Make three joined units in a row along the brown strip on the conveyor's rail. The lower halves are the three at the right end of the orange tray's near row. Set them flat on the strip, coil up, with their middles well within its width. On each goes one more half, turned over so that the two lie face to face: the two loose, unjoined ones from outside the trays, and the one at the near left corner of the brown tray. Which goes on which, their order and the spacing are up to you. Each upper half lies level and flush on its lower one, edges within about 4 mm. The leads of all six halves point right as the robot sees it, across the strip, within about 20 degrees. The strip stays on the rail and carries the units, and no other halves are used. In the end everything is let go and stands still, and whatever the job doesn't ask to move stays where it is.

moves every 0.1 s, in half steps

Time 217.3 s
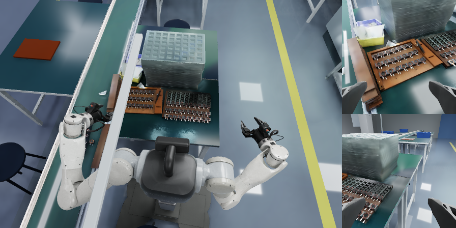C561 R612748379473526593596501528083e575771282 L413750397540558571587499452083e396740279

L508506505498504504460
L515510509497508506460
L534524523493516513468
L549536535488524521487e453440552
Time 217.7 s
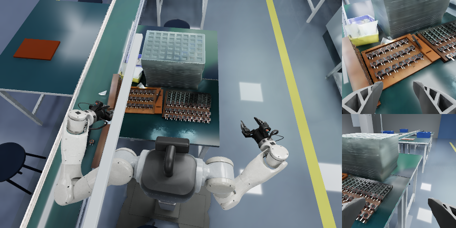C561 R612748379473526593596501528083e575771282 L419753401542564565583503444039e391734285

L572546547485534529500e441410587
L583562552481540534500
L591566557480544536500
L589566561480544538500
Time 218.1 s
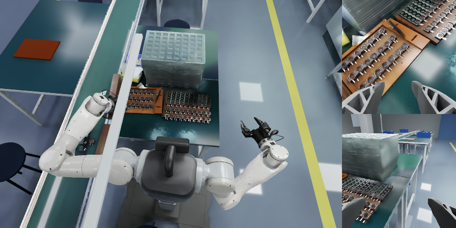C561 R612748379473526593596501528083e575771282 L438765412541581543559512420037e385709313

L582568562478544542500
L582574564478544544500e619356704
L592576565478546542500e650428691
L594570563478546538500
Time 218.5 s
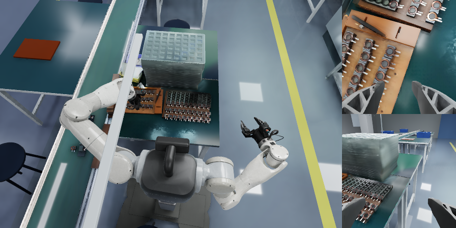C561 R612748379473526593596501528083e575771282 L457779425523596517525511404037e408682351

L584564566480542536500
L580558566484540537500
L561556554489530527500
L542556540492520519500
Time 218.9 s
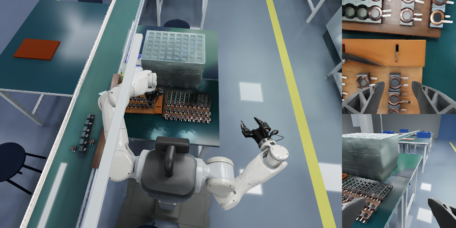C561 R612748379473526593596501528083e575771282 L473792436503600501496502400037e440689371

L512548523495508512500
L505536513
L495518506
L502506500
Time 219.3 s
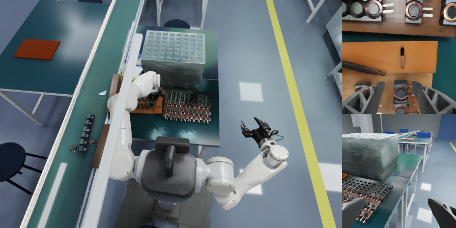C561 R612748379473526593596501528083e575771282 L475798438500600500494500400037e447696373

hold
hold
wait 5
L494512495500498500500
L487524491500494500500
